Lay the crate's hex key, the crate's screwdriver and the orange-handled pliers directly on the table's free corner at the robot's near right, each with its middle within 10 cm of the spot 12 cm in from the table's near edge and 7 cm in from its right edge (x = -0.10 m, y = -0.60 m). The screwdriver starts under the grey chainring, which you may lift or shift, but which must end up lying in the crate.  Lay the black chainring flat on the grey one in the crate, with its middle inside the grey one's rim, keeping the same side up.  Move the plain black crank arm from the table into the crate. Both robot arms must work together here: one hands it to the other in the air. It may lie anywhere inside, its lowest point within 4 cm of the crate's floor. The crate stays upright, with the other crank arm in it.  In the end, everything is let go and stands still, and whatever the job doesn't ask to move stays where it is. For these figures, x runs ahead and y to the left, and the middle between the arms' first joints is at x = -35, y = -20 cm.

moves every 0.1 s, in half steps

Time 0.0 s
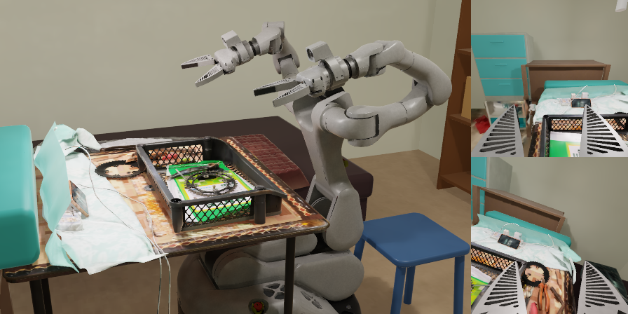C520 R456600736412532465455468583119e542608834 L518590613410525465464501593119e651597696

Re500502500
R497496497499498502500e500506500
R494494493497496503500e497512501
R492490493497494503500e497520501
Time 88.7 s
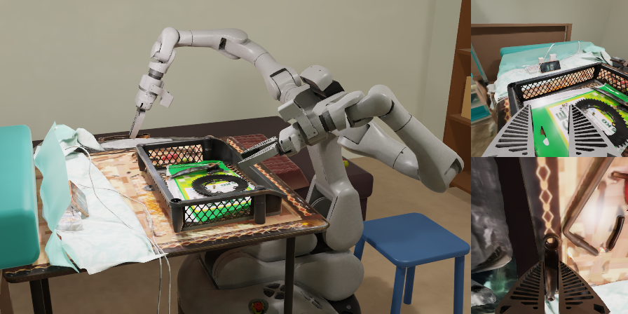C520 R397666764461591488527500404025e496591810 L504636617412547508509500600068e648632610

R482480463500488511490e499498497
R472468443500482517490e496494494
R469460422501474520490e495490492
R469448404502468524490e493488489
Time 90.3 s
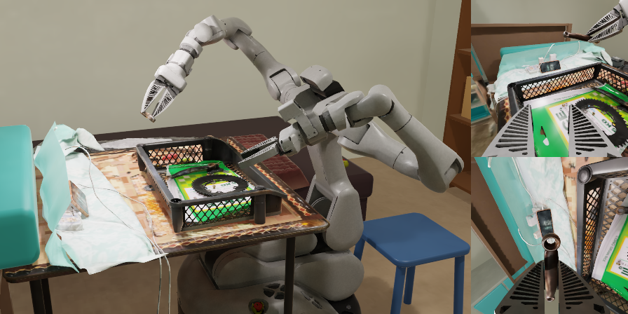C520 R434617664459561432572567516025e493579799 L504636617412547508509500600068e648632610

R633516447529446532490e499486487
R618520464528454529490e498488489
R597524480525462526490e498490489
R574524491522470521490e499492491
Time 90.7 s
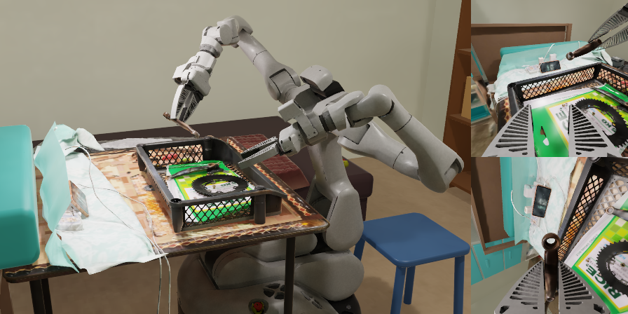C520 R456620658467566433548573548025e493577797 L504636617412547508509500600068e648632610

R553520496515478516490e498494493
R529512496509486510490e499498497
R513506499503494503490e498500499
R503502497
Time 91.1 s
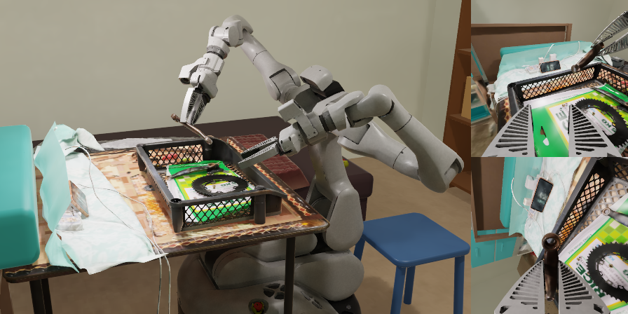C520 R461622658468568434539573556025e493576796 L504636617412547508509500600068e648632610

hold
hold
hold
hold
hold
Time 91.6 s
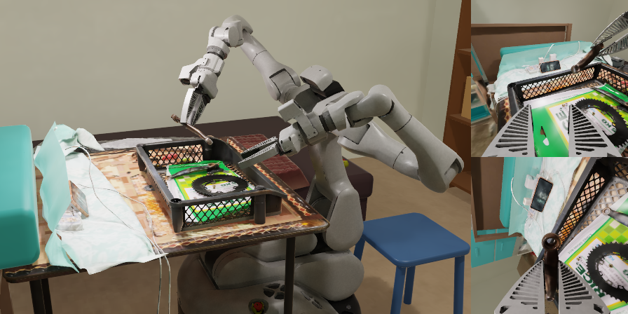C520 R461622657468568434539573556025e493576796 L504636617412547508509500600068e648632610

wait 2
L498498499e500494500
L488490493497498503500e500492500
L475480487493498508500e501488498
L464472482490500511500e501486498
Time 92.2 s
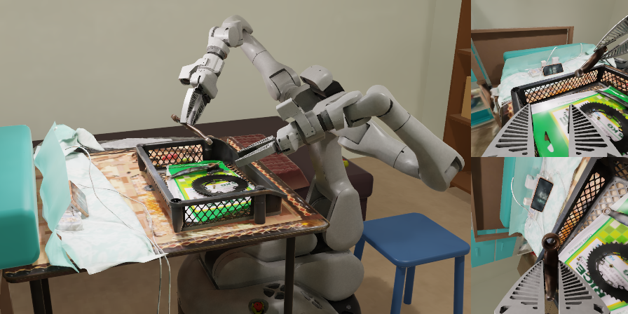C520 R461622657468568434539573556025e493576796 L500633615410543505507503600068e648630610

L457464484488502515500e499482497
L451456488485504518500e499480497
L449452498480508518500e499476497
L451450512476512519500e498474495
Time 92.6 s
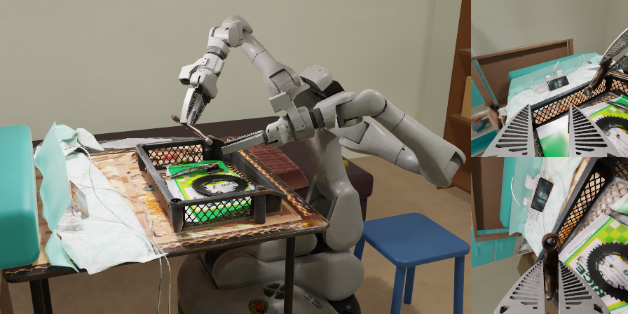C520 R461622657468568434539573556025e493576796 L491623612405532503509518598068e648626609

L454452528472516519500e498474495
L457454546468522518500e498474495
L466464564466526517500e496472494
L474476578465530515500e495474496
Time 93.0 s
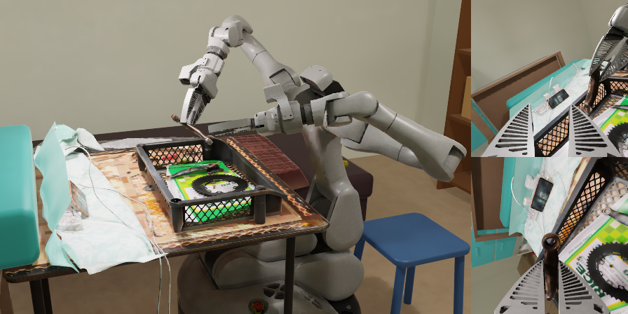C520 R461622657468568434539573556025e493576796 L483614621403520511519543588068e647621608

L485490588464532510500e493476495
L494502592463532508500e494476493
L500514592464530506500e493480495
L507524586469528503500e493482495
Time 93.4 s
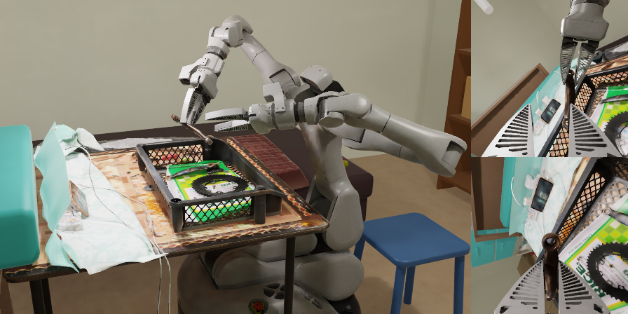C520 R461622657468568434539573556025e493576796 L482614637405519526532566569068e646617608

L509526574476524502500e493484495
L510522555481518499500e495488496
L507516532488512498500e495492496
L503508516496506499500e497496497
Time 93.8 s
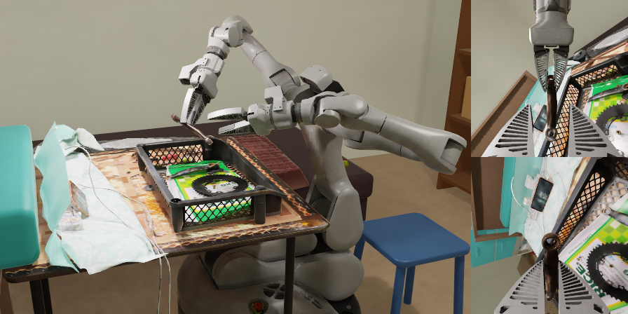C520 R461622657468568434539573556025e493576796 L483618646409523533539573557068e646615607

L500502506
hold
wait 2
L483510500500502500491
L466520500499502502491
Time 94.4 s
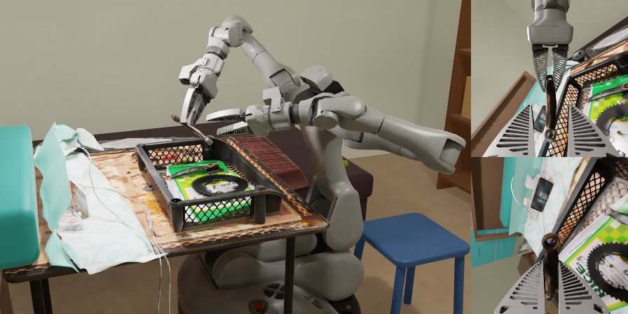C520 R461622657468568434539573556025e493576796 L481619647409523534539573556062e644615606

L461524501502502501487
L469522503502502501493
L476516502
L480512503
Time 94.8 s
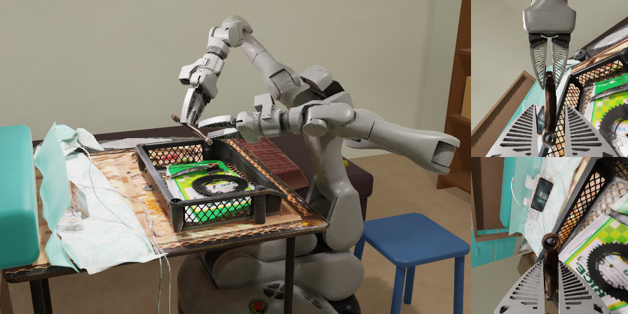C520 R461622657468568434539573556025e493576796 L475623647409522535539573557051e638613601

L480510501
L485510501
L487510500
L492506499
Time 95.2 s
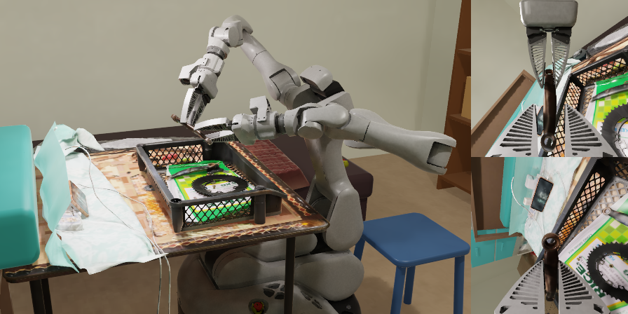C520 R461622657468568434539573556025e493576796 L473625647409522535539573557051e635612599

L492504499
L490504498
L489506500
L492506499
